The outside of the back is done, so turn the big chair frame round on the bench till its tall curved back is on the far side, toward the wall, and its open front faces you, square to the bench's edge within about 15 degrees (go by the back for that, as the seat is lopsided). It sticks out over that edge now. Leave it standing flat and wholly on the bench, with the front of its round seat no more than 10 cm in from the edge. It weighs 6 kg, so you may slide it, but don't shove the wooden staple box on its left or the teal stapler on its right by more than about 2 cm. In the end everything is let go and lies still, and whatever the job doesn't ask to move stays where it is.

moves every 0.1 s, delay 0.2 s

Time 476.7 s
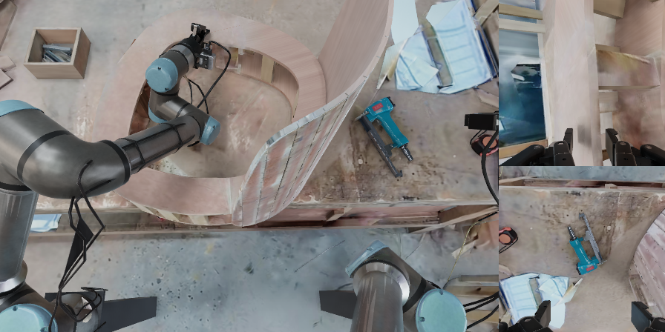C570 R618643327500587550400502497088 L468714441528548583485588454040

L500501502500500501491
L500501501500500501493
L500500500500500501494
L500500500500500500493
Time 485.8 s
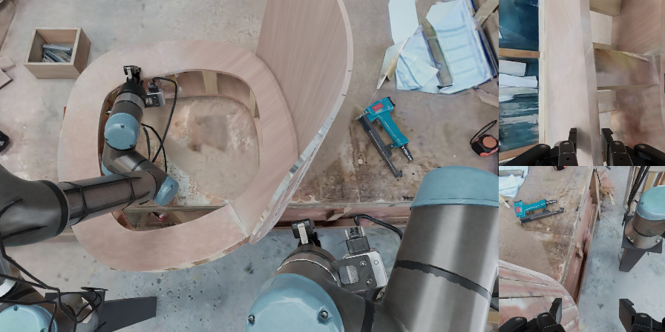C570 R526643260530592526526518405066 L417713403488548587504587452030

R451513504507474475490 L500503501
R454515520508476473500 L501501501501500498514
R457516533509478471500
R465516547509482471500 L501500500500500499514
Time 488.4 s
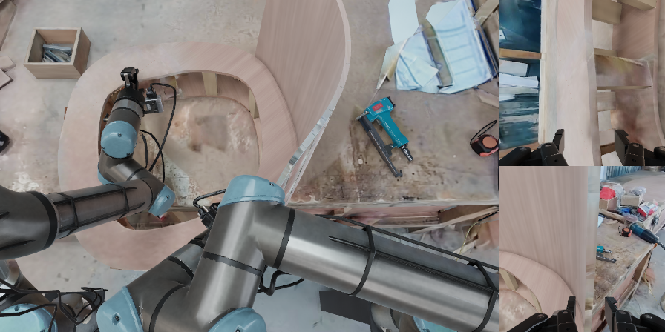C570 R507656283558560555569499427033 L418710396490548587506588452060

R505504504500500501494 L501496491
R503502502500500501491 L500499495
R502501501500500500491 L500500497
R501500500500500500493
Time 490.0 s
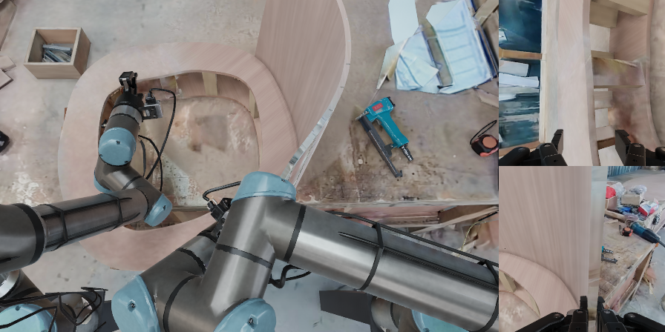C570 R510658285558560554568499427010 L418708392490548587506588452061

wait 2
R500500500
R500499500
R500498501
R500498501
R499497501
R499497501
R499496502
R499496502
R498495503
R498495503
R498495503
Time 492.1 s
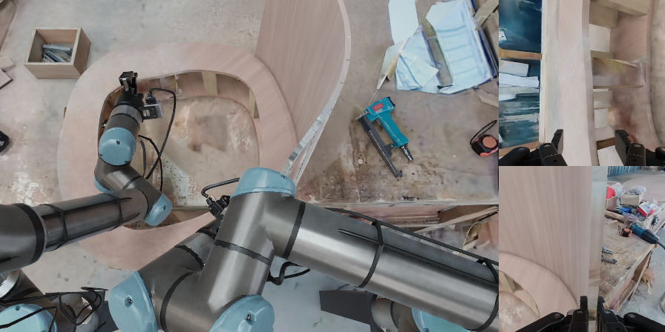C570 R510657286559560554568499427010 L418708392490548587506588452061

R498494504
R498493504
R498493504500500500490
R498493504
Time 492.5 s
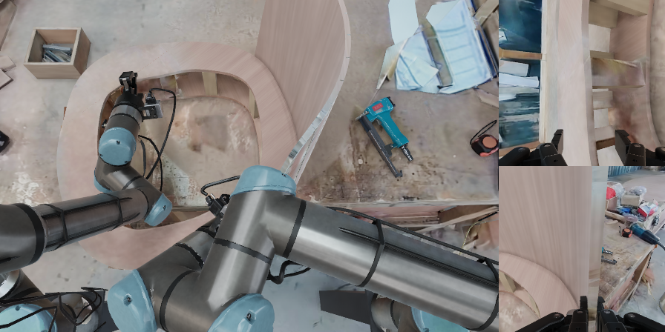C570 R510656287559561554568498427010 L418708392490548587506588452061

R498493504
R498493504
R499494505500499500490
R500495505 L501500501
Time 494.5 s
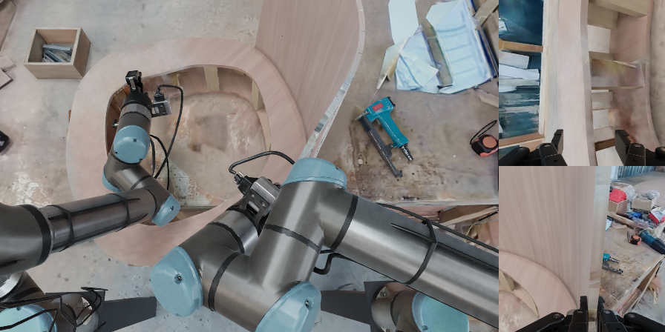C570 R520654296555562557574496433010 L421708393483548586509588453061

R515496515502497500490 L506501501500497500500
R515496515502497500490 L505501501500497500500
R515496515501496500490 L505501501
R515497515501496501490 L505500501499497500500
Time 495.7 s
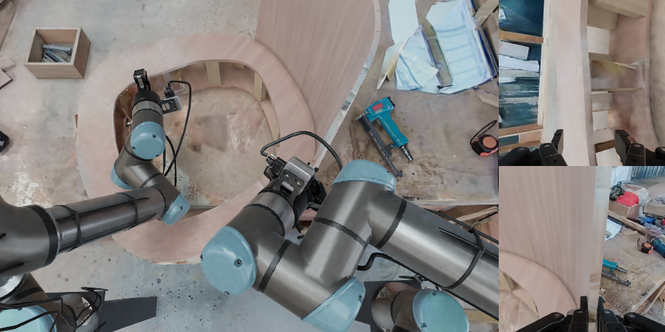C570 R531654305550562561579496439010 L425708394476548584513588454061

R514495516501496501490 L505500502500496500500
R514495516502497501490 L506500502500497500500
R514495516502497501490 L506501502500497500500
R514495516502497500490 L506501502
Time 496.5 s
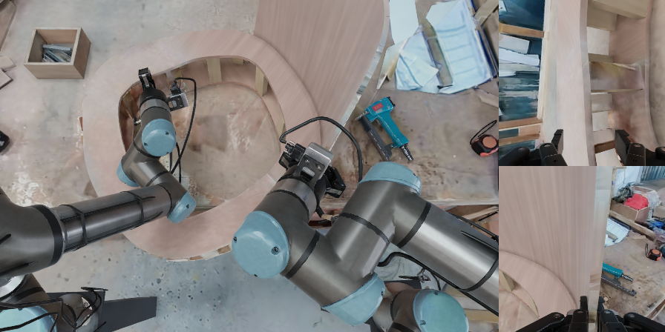C570 R538654312546562564583496444010 L427708394471548583516588454061

R514495516501497501490 L505500502500497500500
R514496516501496501490 L505500502500497500500
R514496516501496501490 L505500502500496500500
R514496517502496501490 L505501502500496500500
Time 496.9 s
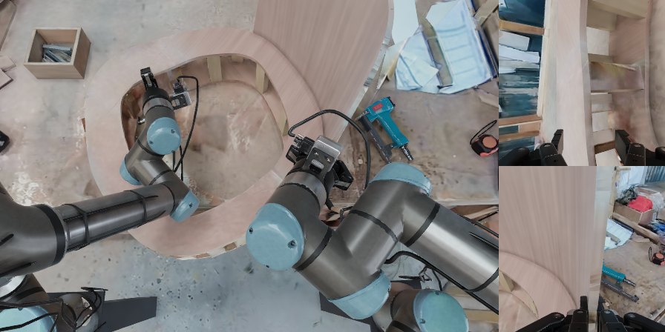C570 R542654315545562565584496446010 L429708395469548582517588455061

R513495516502497501490 L505501501500497500500
R512495515502497501490 L505501501
R510495512 L504500501500498500500
R508495510 L503500501
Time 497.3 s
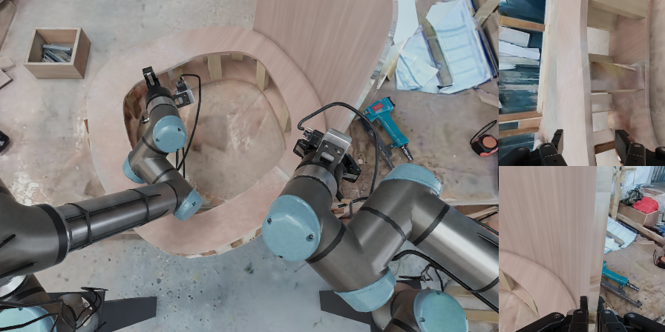C570 R545654319542562566586496449010 L430708395467548581519588456061

R505495507 L502500501
R503495504
R502495503
R501495502
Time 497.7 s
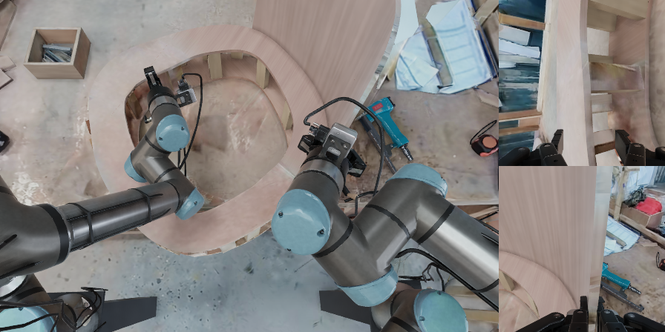C570 R547654321541562567587496450010 L430708396466548581519588456061

R501495501
R500495501
R500495501
R500495501
R500495501
R500495501
R500495501
R500495501
R500495501
R501495502
R502495503 L501500500
R504494506502499500490 L501500500500499500500
R506495508 L502500500
R508495511502498500490 L503500501500497500500
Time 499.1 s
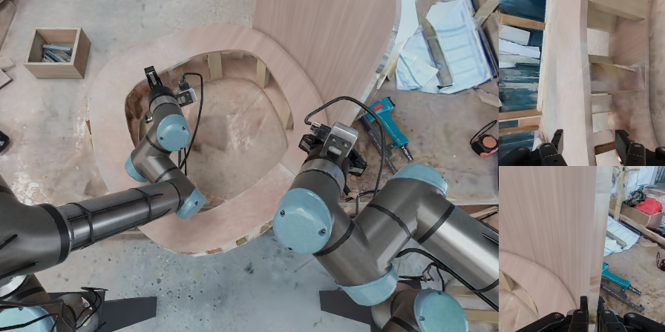C570 R547655321541562567587496450010 L431708396465548581519588456061

R510495513501498501490 L504500502
R511495515501497501490 L504500503500497500500
R512495515501497501490 L504500503500497500500
R512495516502497501490 L504500503500497500500
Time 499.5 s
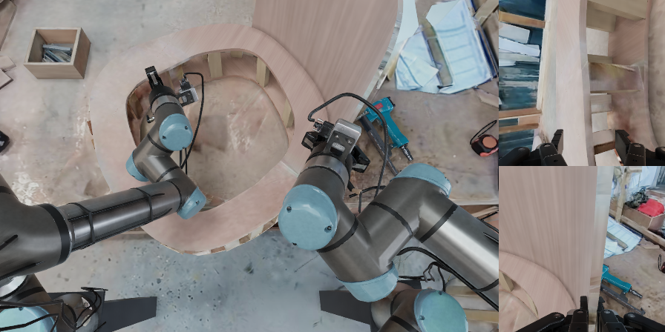C570 R549654323540562568587496451010 L431708396464548580520588456061

R512495516502497501490 L505500503500497500500
R500500500500500500490 L500500500500500500500
R500500500 L500500500
R495500493
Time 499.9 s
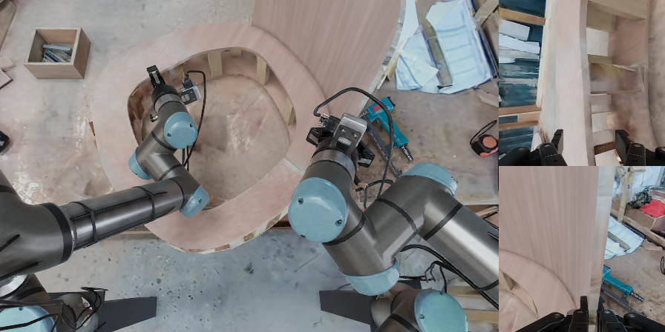C570 R551655326539562568588496453010 L432709396462548579521588456061

R492499489
R489497487
R487496486
R486496486
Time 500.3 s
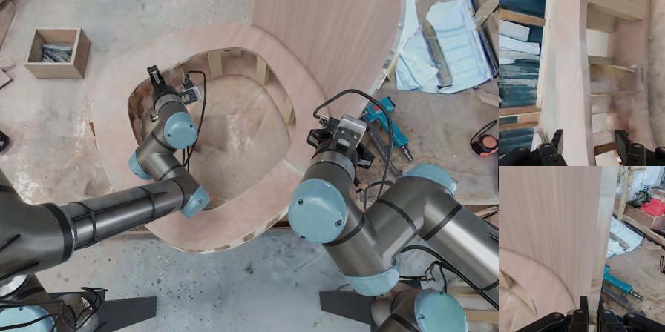C570 R551656325539563567588495453010 L432709396463548579521588456061

R486496485
R486496485
R486496485
R486497484
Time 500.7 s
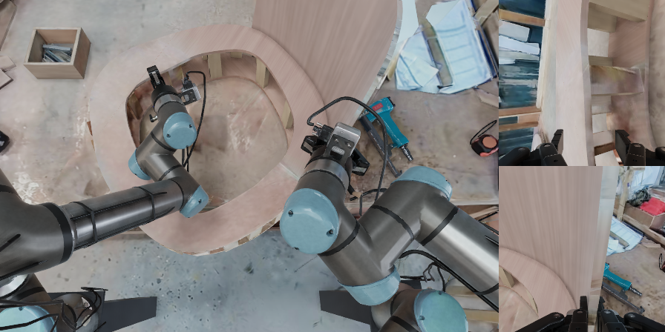C570 R548656322539563567588495453011 L432709396463548579521588456061

R486497484
R486497484
R486497484
R487497486
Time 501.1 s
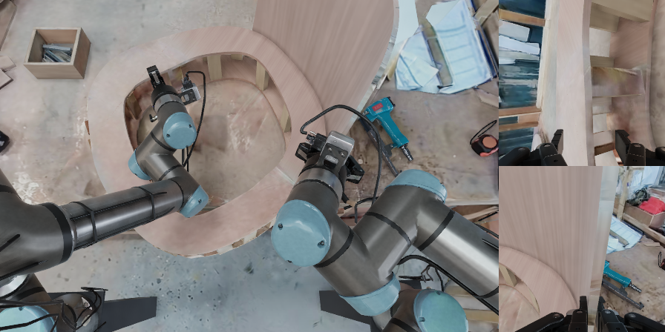C570 R545655318539562567588495453011 L432709396463548579521588456061

R487497486
R490497490
R494498495
R496498498
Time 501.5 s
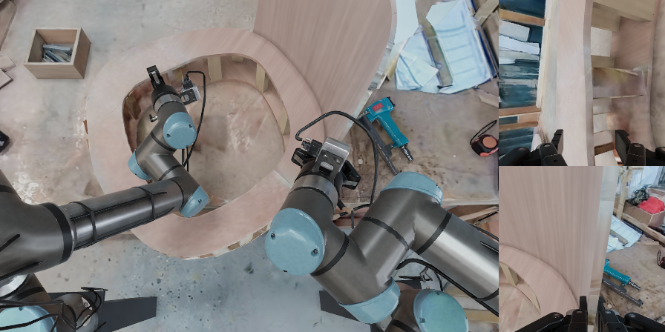C570 R543655315540562568588495453012 L432709396463548579521588456061

R497498500
R498498500
R498498500
R498498500
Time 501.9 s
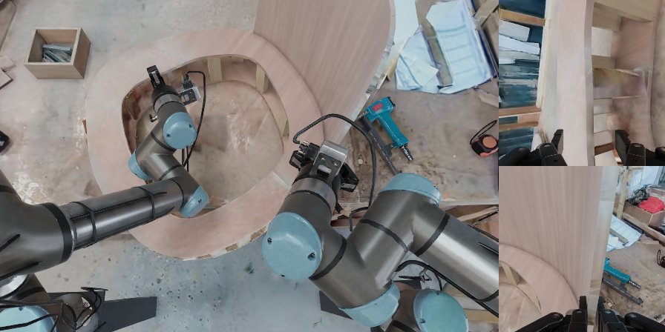C570 R542655314539562568588495453012 L432709396463548579521588456061

R498494500
R498490501
R499490501501501500490
R499490502
R501491504 L500500500500499500500
R503492505 L501500500
R505493507503501501490
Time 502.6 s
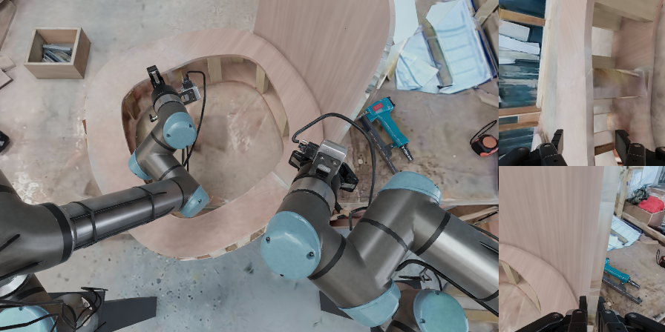C570 R542655314540563567588495453012 L432709396463548579521588456061

R507493509503500501490 L501500499500498500500
R500500500500500500490 L500500500500500500500
R500500500
R495500495
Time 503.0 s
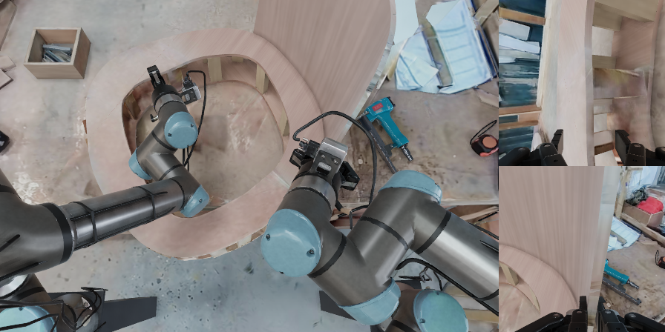C570 R542654314540562567588494452012 L432709396462548579521588457061

R492499492
R488498489
R486498487
R484498486
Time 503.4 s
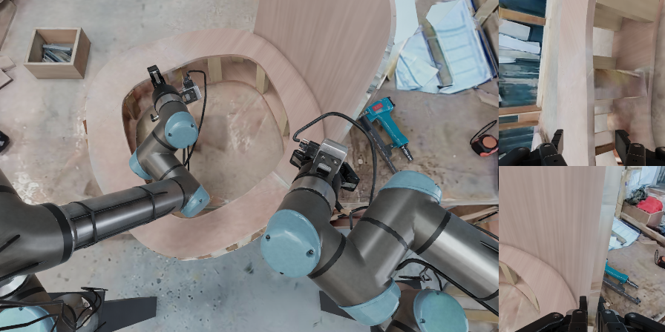C570 R542655314541563567588494452012 L432708396462548579521588457061

R484498486
R484498485
R488499489
R488499489
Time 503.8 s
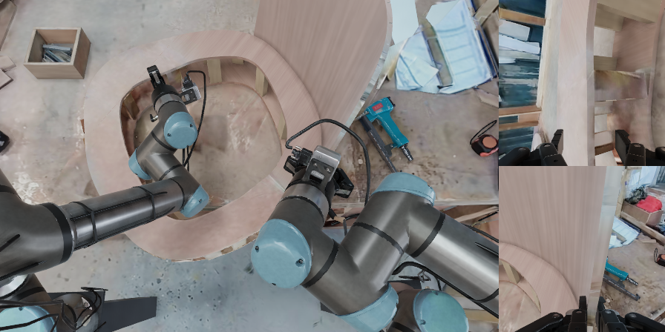C570 R539655310541563566588494452012 L432709396462548579521588456061

R488499488
R486499487
R485499486
R488499489
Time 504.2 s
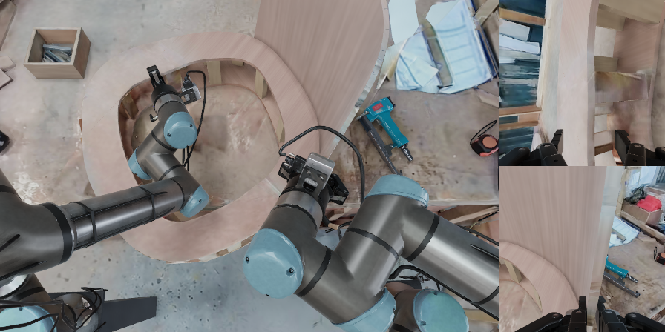C570 R536655307541563567588494452013 L432709396462548579521588456061

R491499492
R494499496
R496499498
R497499499
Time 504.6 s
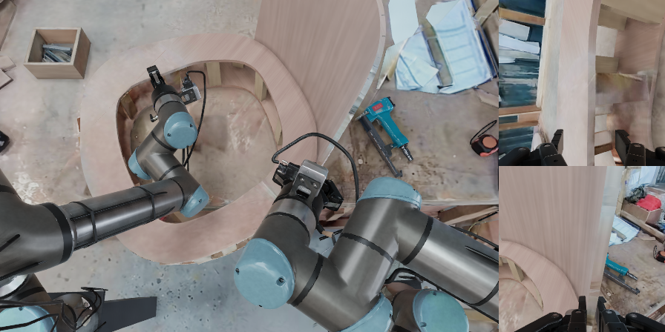C570 R534655305541563567588494452013 L432709396462548579521588456061

R497499500
R497499500
R498499500
R498499500
R498501500
R498503499
R499505499
R499507498
R500508497
R500510497
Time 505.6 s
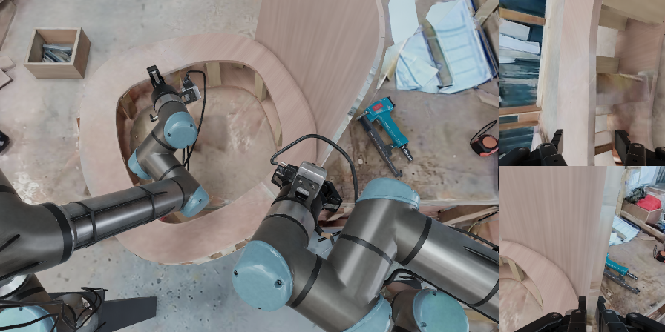C570 R534655304541562567588494452013 L432709396462548579521588457061

R500510496
R501511496
R501511496498500499514
R500511496
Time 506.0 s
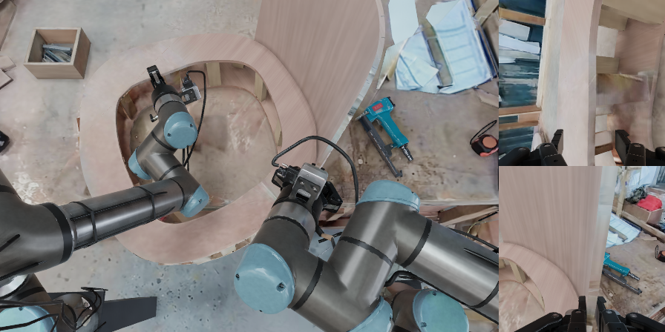C570 R534655304540562568588496452013 L432709396462548579521588457061

R501511496498500499517
R501510496498500499517
R500507498500500500530
R500504499500500500520
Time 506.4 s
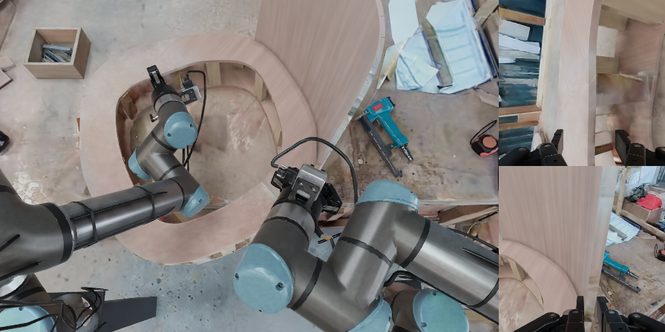C570 R534656304540562567588495452018 L432709396462548579521588457061

R499508499501501500518
R499513498503502500518
R499524497505505500507
R498535496507507500500
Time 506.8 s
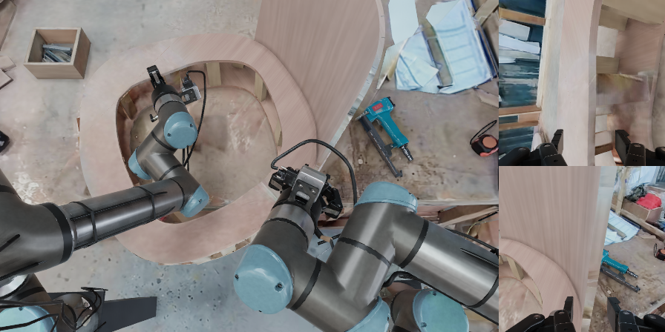C570 R534657303541562567588495452044 L432709396462548579521588457061

R498541496508508500500
R498544495509509500500
R498539496508507500500
R499532496507506500500
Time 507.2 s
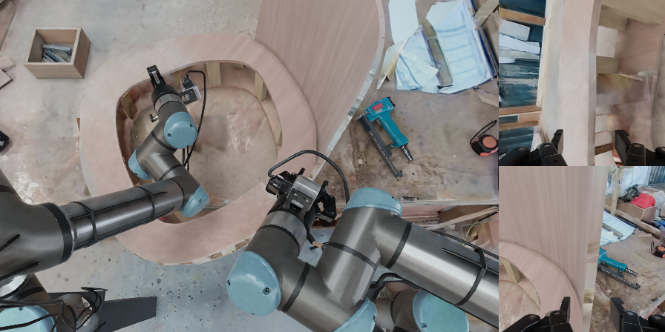C570 R534663303543560568585497448048 L432709396462548579521588457061

R499522497504504500500
R499514498503502500500
R499509499
R499506499
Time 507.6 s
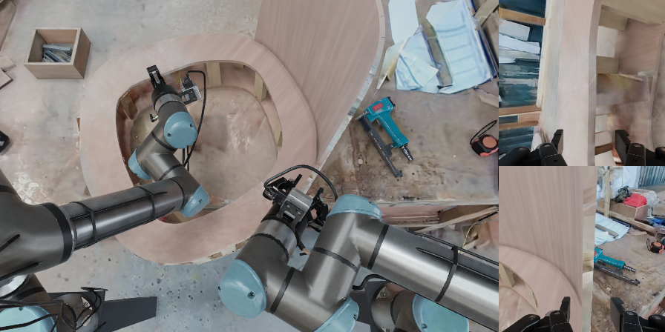C570 R533672302548555569582500443048 L432709396462548579521588457061

R499504500
R500503500
hold
hold
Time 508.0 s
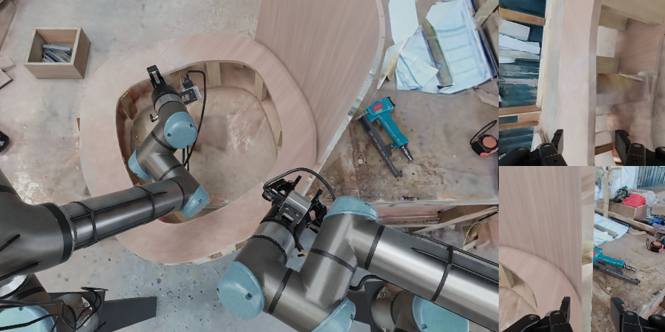C570 R533673302548554569582501442048 L432709396462548579521588457061

hold
hold
hold
hold
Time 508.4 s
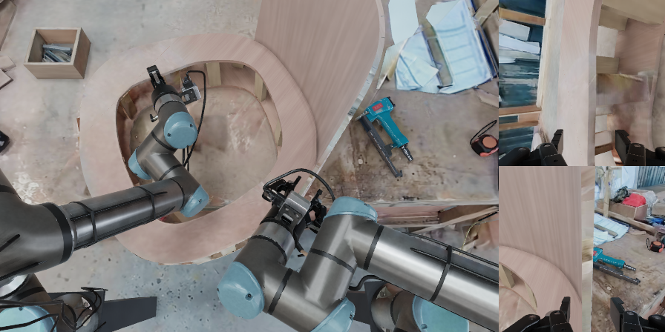C570 R533674302548554569582501442048 L432709396462548579521588457061

R502500504499500499490
R503500507499500499490
R506501512499500499479
R507502516499500499479
R507502515499500499487
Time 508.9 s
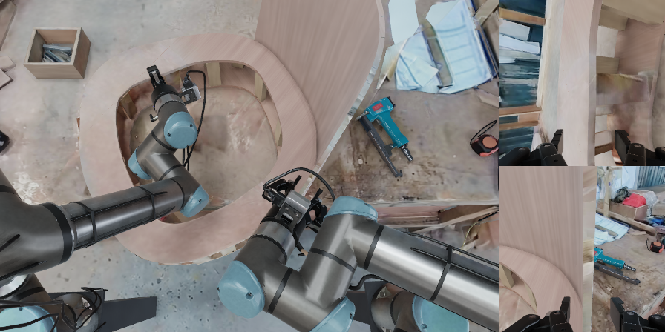C570 R533674302548554569582500443044 L432709396462548579521588457061

R506502513499500500489
R505501509500500500491
R503501506500500500494
R502500503500500500491
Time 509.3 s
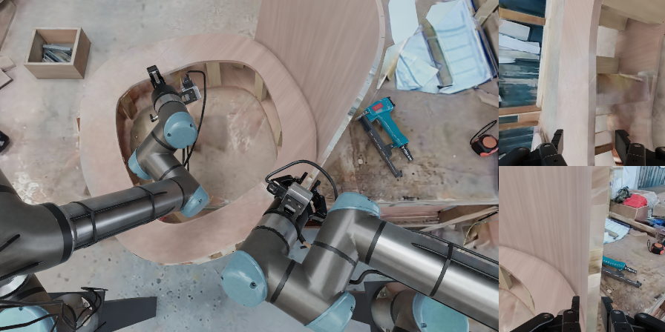C570 R535674306548554569582499443027 L432709396462548579521588457061

R501499502500500500491
R501499501500500500493
R501499500500500500495
R501499500500500500494
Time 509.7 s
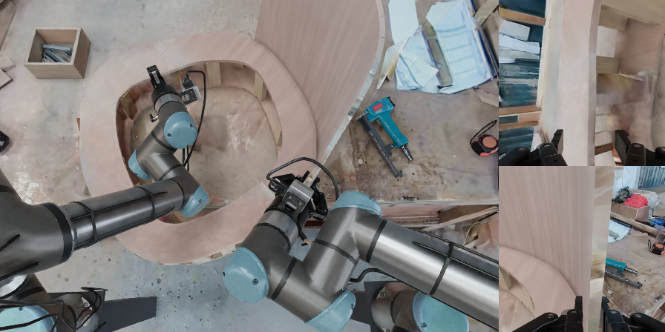C570 R535674307548554569582499443020 L432709396462548579521588457061

R501499500500500500495
R500499500500500500495
hold
R500500500500500500494
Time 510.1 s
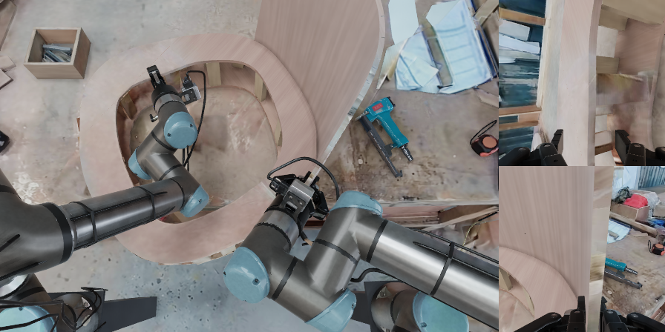C570 R536674307548554569582499443015 L432709396462548579521588457061

R500500500500500500494
R499500500500500500488
R499500500500500500488
R499500500500500500488
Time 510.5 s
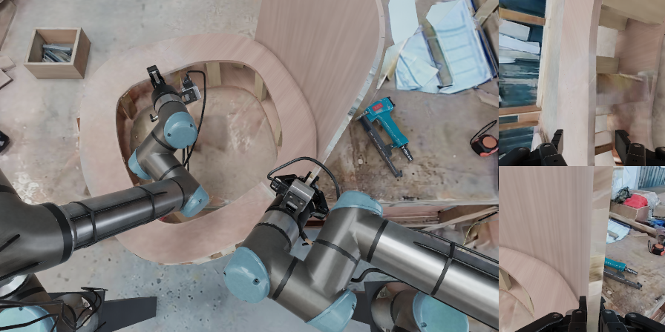C570 R536674307548554568582499443012 L432709396462548579521588457061

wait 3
R499499500
hold
R499498500
R498497501
R498496501
R498496501
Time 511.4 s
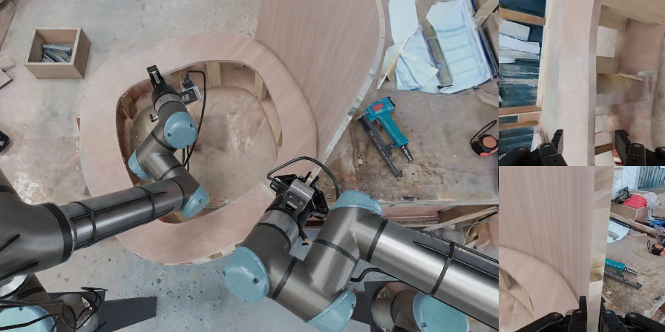C570 R536674307549554568582499443012 L432709396462548579521588457061

R498495502
R498493502
R498492503500500500490
R498491504
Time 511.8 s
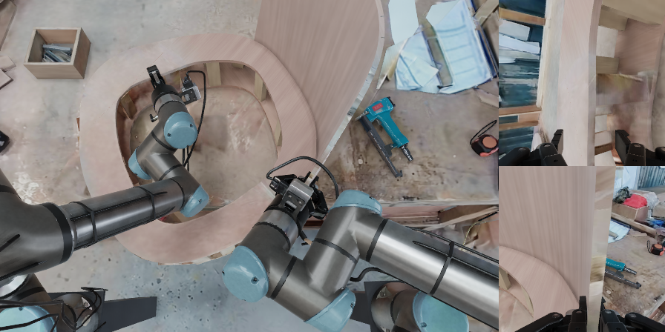C570 R535674307549555568582498443012 L432709396462548579521588457061

R497489504
R497488505500500499490
R497488505
R497487506
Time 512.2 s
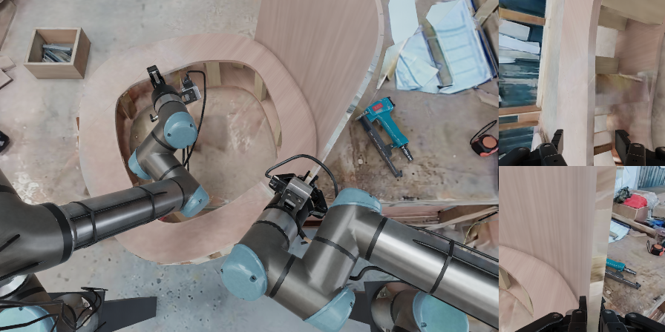C570 R535673307549555567582497443012 L432709396462548579521588457061

R499487506500500500490
R500487507
R503488510500499500490 L501500500500499500500
R505488512 L501500501
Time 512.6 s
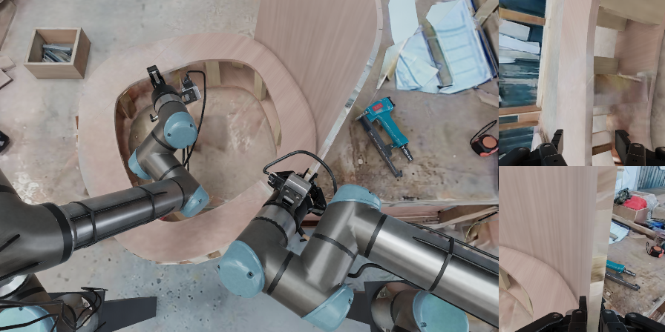C570 R535671308550555567582496443012 L432709396462548579521588457061

R508488516500497500490 L502500501500498500500
R511488518500497500490 L502500502
R513490519500496500490 L502500502500498500500
R515491519500496500490 L502500502500497500500
